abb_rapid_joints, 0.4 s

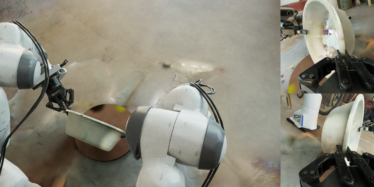R joints 16 24 -13 -131 64 86 1, 353 -4 157, -47 86 -20, 80 51 31, 16. L joints -7 27 33 -122 -43 73 4, 349 245 164, -48 -82 -32, -79 56 -26, 12. Camera -73 -260 1145, 53 23 -82, 40 -92 0
T_ROB_R: MoveAbsJ [15.5,24.5,-13.1,-130.6,64.2,86.0,1.0], vmax, fine, tool0;
T_ROB_R: g_MoveTo 16.2;
T_ROB_L: MoveAbsJ [-7.3,27.4,32.8,-122.1,-42.6,73.4,3.8], vmax, fine, tool0;
T_ROB_L: g_MoveTo 11.8;

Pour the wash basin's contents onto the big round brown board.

T_ROB_R: MoveAbsJ [13.0,33.4,-12.3,-121.4,64.6,76.5,16.8], vmax, fine, tool0;
T_ROB_R: g_MoveTo 0.4;
T_ROB_L: MoveAbsJ [-4.1,39.1,30.0,-108.8,-44.4,61.8,-8.9], vmax, fine, tool0;
T_ROB_L: g_MoveTo 0.0;
